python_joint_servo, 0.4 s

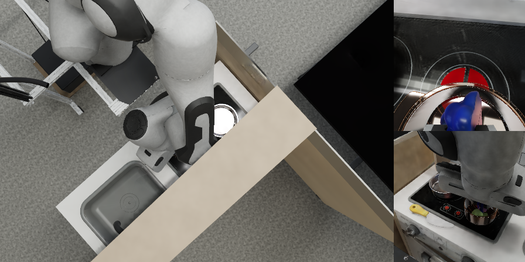R joints 49 25 -45 -153 117 154 -70, 367 -41 41, 31 15 -94, 19 -98 -10, 17. Camera 418 -10 1217, -4 2 -100, 67 74 -1
arm.servo_j([0.851, 0.438, -0.781, -2.663, 2.036, 2.691, -1.218])
arm.gripper.move(0.017)

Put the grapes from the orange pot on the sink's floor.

arm.servo_j([0.872, 0.253, -0.818, -2.727, 1.909, 2.812, -1.155])
arm.gripper.move(0.000)
